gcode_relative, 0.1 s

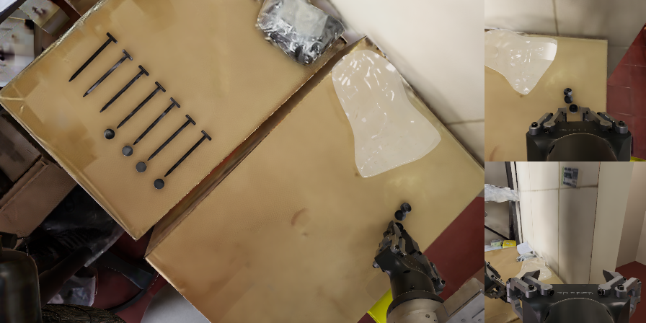R 420 -334 205, 93 27 -25, 27 -96 0, 102. L 464 -163 61, 37 -27 -89, -59 -81 0, 22. Camera 596 150 729, -5 -12 -99, 1 -99 12

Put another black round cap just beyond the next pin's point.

T2 G91 G1 X-0.1 Y-0.5 Z-0.2 A0.0 B0.0 C0.0 S22.2
